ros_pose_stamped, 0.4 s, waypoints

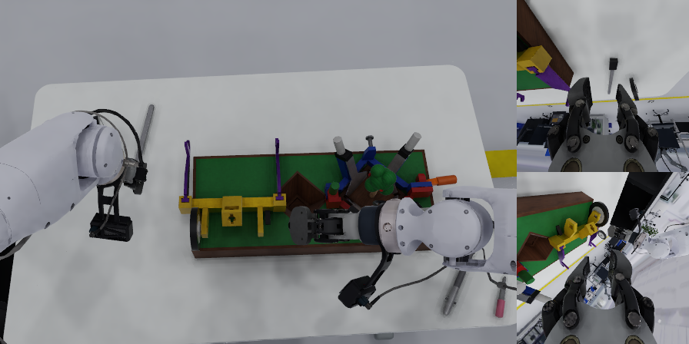R 381 -12 226, 21 82 -53, -25 57 79, 30. L 528 293 120, 20 -4 -98, 18 98 -1, 41. Camera 139 72 1019, 39 -2 -92, -6 -100 0
right_pose: {position: {x: 0.3813, y: -0.0123, z: 0.2263}, orientation: {x: -0.064, y: 0.871, z: 0.462, w: 0.152}}
right_gripper: {position: 0.0300}
left_pose: {position: {x: 0.5275, y: 0.2933, z: 0.1198}, orientation: {x: 0.091, y: 0.990, z: -0.013, w: 0.104}}
left_gripper: {position: 0.0408}

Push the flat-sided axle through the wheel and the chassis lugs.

right_pose: {position: {x: 0.3811, y: -0.0122, z: 0.2263}, orientation: {x: -0.065, y: 0.872, z: 0.461, w: 0.152}}
right_gripper: {position: 0.0305}
left_pose: {position: {x: 0.5434, y: 0.3148, z: 0.0842}, orientation: {x: 0.094, y: 0.988, z: -0.012, w: 0.120}}
left_gripper: {position: 0.0414}
